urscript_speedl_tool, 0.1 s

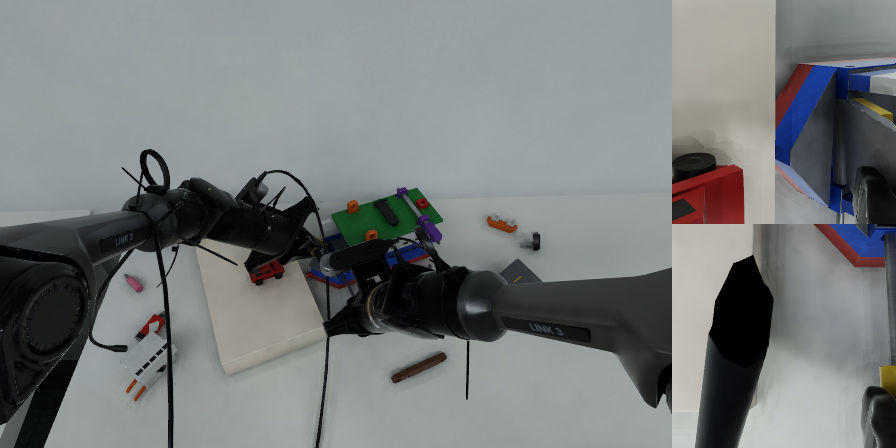R 27 546 330, -19 87 46, 92 -1 38, 12. L -53 504 426, 54 76 36, 71 -65 29, 10. Camera 585, -2 73 68, 100 3 0

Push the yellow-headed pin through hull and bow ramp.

speedl(in_tool([0.040, 0.002, 0.024, 0.00, 0.00, 0.00]), a=5) # right
rq_move(255) # right
speedl(in_tool([0.000, 0.000, 0.000, 0.00, 0.00, 0.00]), a=5) # left
rq_move(231) # left
